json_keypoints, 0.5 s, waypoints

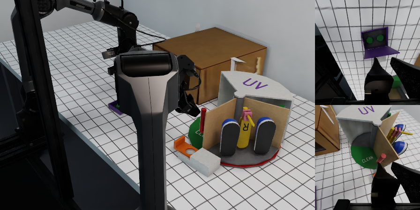R 314 -44 149, 65 -22 -73, -30 -95 2, 31. L 296 235 100, 0 -6 -100, 100 -6 1, 36. Camera -207 -587 626, 51 68 -53, 80 -60 0
{"right": {"points": [235.7, -18.4, 235.6, 321.5, -20.2, 148.1, 306.5, -68.5, 149.0]}, "left": {"points": [295.6, 241.8, 219.9, 323.7, 233.3, 100.3, 268.2, 236.9, 100.0]}}

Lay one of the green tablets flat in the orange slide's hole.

{"right": {"points": [235.7, -18.3, 235.6, 321.5, -20.5, 148.0, 306.5, -68.5, 149.0]}, "left": {"points": [292.3, 277.0, 237.1, 323.2, 241.3, 123.3, 279.7, 275.7, 114.5]}}
